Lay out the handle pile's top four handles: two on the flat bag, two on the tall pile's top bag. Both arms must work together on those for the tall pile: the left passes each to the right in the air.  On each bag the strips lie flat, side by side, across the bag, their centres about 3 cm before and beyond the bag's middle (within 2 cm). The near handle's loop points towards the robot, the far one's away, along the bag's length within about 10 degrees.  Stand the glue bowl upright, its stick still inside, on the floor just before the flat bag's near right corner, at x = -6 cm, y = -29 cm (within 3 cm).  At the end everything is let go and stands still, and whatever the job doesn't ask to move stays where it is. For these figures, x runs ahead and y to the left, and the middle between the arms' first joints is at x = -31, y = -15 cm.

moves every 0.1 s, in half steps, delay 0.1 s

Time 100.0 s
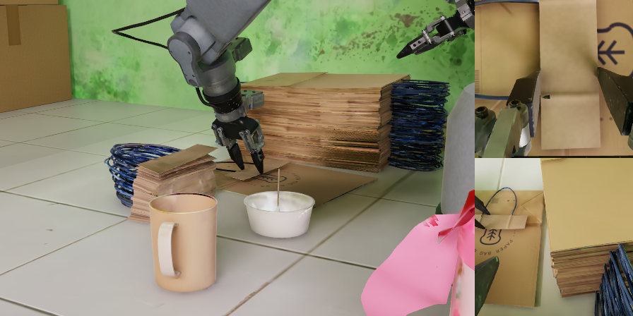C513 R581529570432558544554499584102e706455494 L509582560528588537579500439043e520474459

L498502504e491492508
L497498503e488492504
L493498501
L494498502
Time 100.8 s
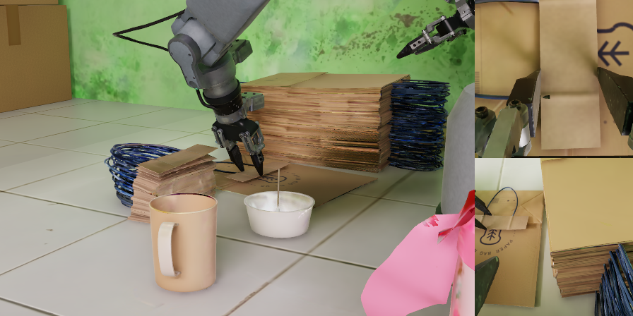C513 R581529570432558544554499584102e706455494 L509583561528589537579501439043e519473460

hold
hold
L501500502499500498516
L500500500499500498516
L502500499500500500513
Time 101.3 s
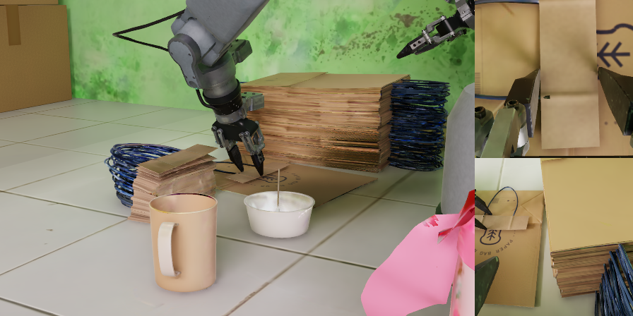C513 R581529570432558544554499584102e706455494 L509583561528589537579500439050e519473461

hold
L500502497
L499502496
hold
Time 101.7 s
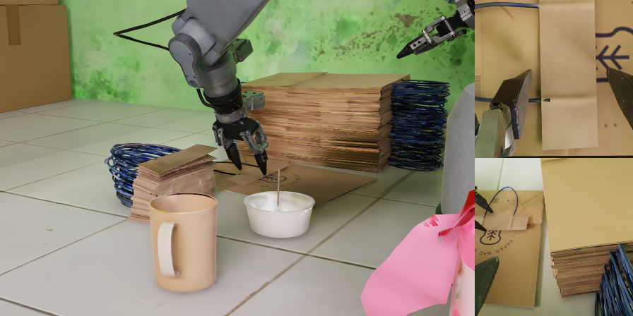C513 R581529570432558544554499584102e706455494 L509583561528589537579500439058e519473461

L499500498498502501500
L499498498
L496484495503516510500
L491472492507530518500
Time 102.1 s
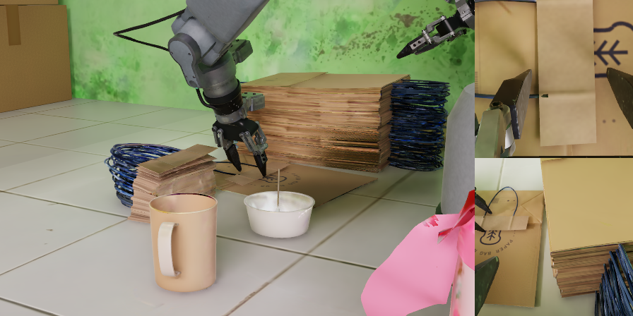C513 R581529570432558544554499584102e706455494 L508582560527589536576503435058e517472459

L492468491506536521500
L492466493505538519500
L493464495505538519500
L489464493505536519500
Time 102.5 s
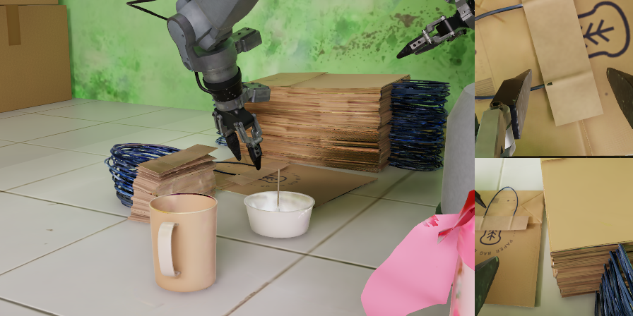C513 R581529570432558544554499584102e706455494 L506577558523592532556515418058e513469455

L492466493504538517500
L492466493504538517500
L489466493504538517500
L490468490502538519500
